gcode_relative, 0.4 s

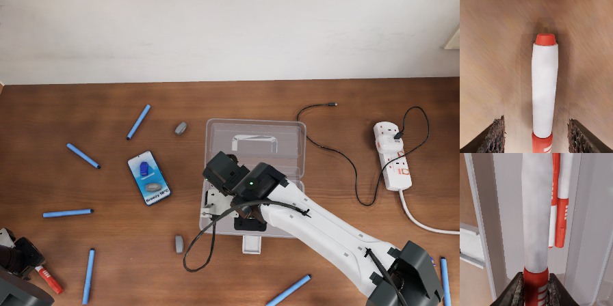R 283 12 135, 19 -3 -98, 98 -6 19, 15. L 172 547 25, 1 2 -100, 76 -65 -1, 43. Camera 58 47 878, 45 1 -89, 0 -100 -2

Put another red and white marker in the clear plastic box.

T1 G91 G1 X0.2 Y0.3 Z0.2 A0.0 B0.0 C0.0 S0.0
T2 G91 G1 X0.1 Y-0.5 Z-0.8 A0.2 B0.1 C-0.2 S44.2
